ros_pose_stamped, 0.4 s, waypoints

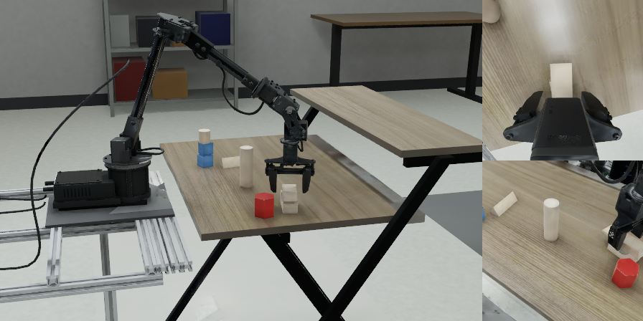R 321 -105 47, 1 0 -100, 96 -28 1, 56. Camera -15 -1299 494, 18 93 -30, 98 -19 0
pose: {position: {x: 0.3214, y: -0.1049, z: 0.0467}, orientation: {x: 0.801, y: 0.598, z: 0.006, w: 0.004}}
gripper: {position: 0.0560}

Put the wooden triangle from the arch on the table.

pose: {position: {x: 0.3216, y: -0.1051, z: 0.0445}, orientation: {x: 0.801, y: 0.599, z: 0.006, w: 0.005}}
gripper: {position: 0.0000}
